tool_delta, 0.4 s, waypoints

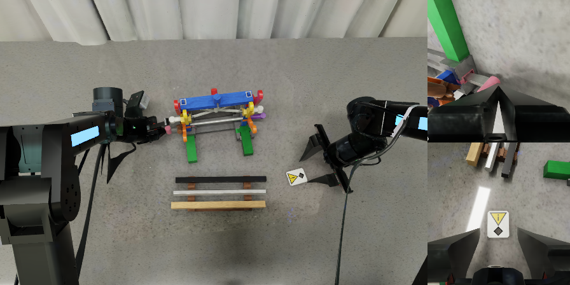R 233 713 215, -50 86 -13, -26 0 97, 53. L -136 736 329, 53 79 32, -84 55 3, 0. Camera 761, 0 93 38, 100 0 0

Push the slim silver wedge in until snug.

R499500500500500500501 L500493502501499501500
